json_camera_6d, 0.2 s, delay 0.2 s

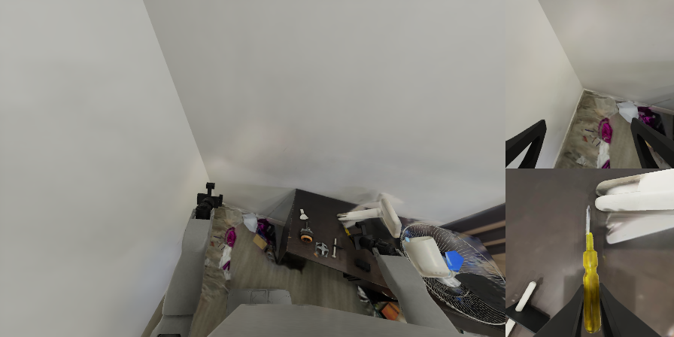R 586 405 839, -5 15 99, 100 -7 6, 16. L -242 163 841, -10 -17 98, 99 11 12, 89. Base. Camera 958, 0 -66 -75
{"right": {"position": [0.586, 0.405, 0.839], "rotation": [-0.079, -0.987, 0.142, 0.995, -0.070, 0.064], "gripper": 0.016}, "left": {"position": [-0.242, 0.163, 0.841], "rotation": [0.132, -0.978, -0.160, 0.987, 0.114, 0.117], "gripper": 0.089}, "base": [0.000, 0.000, 0.000]}

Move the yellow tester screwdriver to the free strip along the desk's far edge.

{"right": {"position": [0.568, 0.377, 0.849], "rotation": [-0.074, -0.986, 0.151, 0.996, -0.067, 0.055], "gripper": 0.000}, "left": {"position": [-0.242, 0.163, 0.841], "rotation": [0.132, -0.978, -0.160, 0.987, 0.114, 0.117], "gripper": 0.089}, "base": [0.000, 0.000, 0.000]}
